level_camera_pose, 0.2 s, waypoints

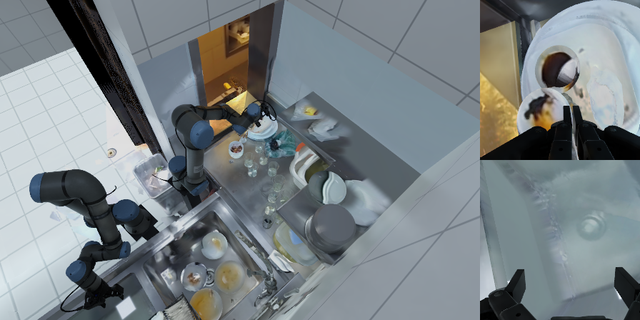R -610 1472 49, 27 89 -37, -92 12 -38, 88. L 113 1380 1126, 10 88 46, 50 36 -79, 4. Camera 1900, 1 86 51, 100 -1 0
R347868262527589463408512462088 L528845531510588546550536421004

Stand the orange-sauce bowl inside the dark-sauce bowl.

L532846534506587549558537427000
